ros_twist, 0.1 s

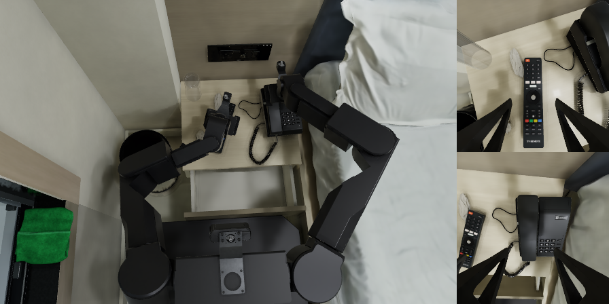R 573 -221 513, 19 1 -98, 8 -100 1, 76. L 525 -19 461, 50 -17 -85, -33 -94 0, 72. Camera 50 38 1548, 31 -6 -95, -6 -100 4

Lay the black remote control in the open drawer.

right_twist: {linear: {x: 0.000, y: 0.000, z: 0.000}, angular: {x: 0.00, y: 0.00, z: 0.00}}
right_gripper: {position: 0.076}
left_twist: {linear: {x: -0.003, y: 0.001, z: -0.048}, angular: {x: 0.04, y: 0.13, z: 0.02}}
left_gripper: {position: 0.072}
